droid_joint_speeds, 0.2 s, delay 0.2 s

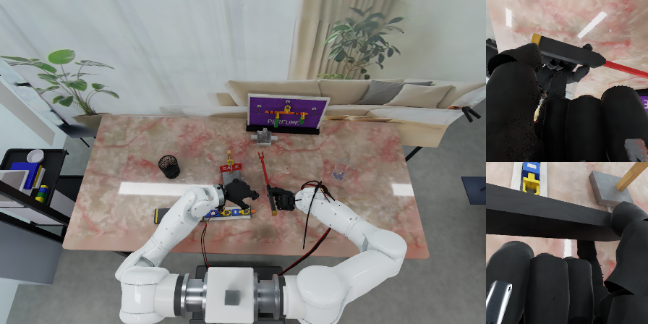R joints -36 -30 1 -94 110 27 -19, 432 -141 96, 60 80 -3, 15 -7 99, 24, tips 2 -135 190, 11 -162 183, -26 -133 97, -14 -131 88, 7 -125 77. L joints 75 -63 -54 -109 39 -16 -35, 356 -53 183, -32 -46 -83, 82 -57 0, 27, tips -43 131 193, -35 154 185, -41 124 94, -31 125 85, -12 122 85. Camera -35 -34 1326, 45 1 -89, 2 -100 0

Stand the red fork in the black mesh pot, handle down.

[0.09, 0.22, -0.17, 0.34, -1.28, -0.39, 1.57, 1.00, 0.000, 0.000, 0.000, 0.000, 0.000, 0.000, 0.000, 0.000, 0.000, 0.000, 0.000, 0.000, 0.000, 0.000, 0.000, 0.00, 0.00, 0.00, 0.00, 0.00, 0.00, 0.00, 0.69, 0.000, 0.000, 0.000, 0.000, 0.000, 0.000, 0.000, 0.000, 0.000, 0.000, 0.000, 0.000, 0.000, 0.000, 0.000]
